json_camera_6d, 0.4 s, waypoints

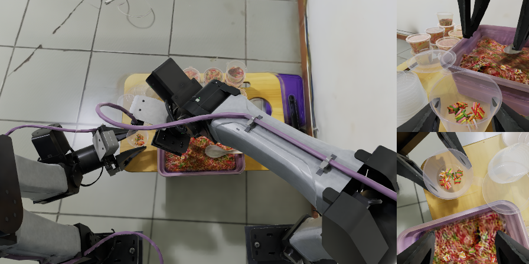R -76 3 634, -43 21 88, 26 -90 34, 53. L -149 20 675, 88 -36 30, 44 85 -27, 44. Camera 727, 2 -30 -95
{"right": {"position": [-0.076, 0.003, 0.634], "rotation": [-0.862, -0.381, -0.334, 0.265, -0.901, 0.344], "gripper": 0.053}, "left": {"position": [-0.149, 0.020, 0.675], "rotation": [0.159, -0.369, -0.916, 0.445, 0.855, -0.268], "gripper": 0.044}}

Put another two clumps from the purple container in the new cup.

{"right": {"position": [-0.032, 0.001, 0.662], "rotation": [-0.766, -0.636, -0.090, 0.592, -0.754, 0.285], "gripper": 0.055}, "left": {"position": [-0.149, 0.020, 0.675], "rotation": [0.160, -0.368, -0.916, 0.445, 0.855, -0.266], "gripper": 0.043}}
